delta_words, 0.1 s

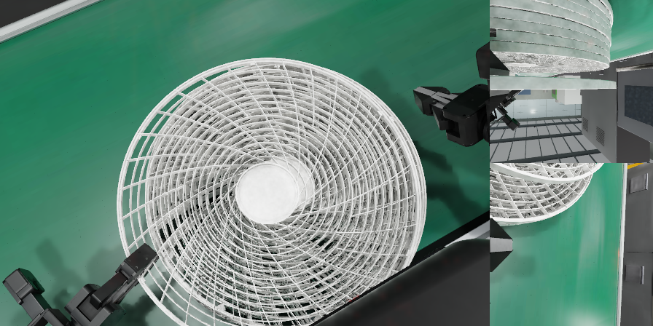R 294 672 355, -43 64 64, 83 0 56, 0. L -148 685 96, 65 0 76, 0 -100 0, 12. Camera 836, 0 94 34, 100 0 0

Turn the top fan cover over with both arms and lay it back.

R left 4 down 6 near 2 tipaway 0 L left 6 down 11 away 1 tipaway 0 close 12
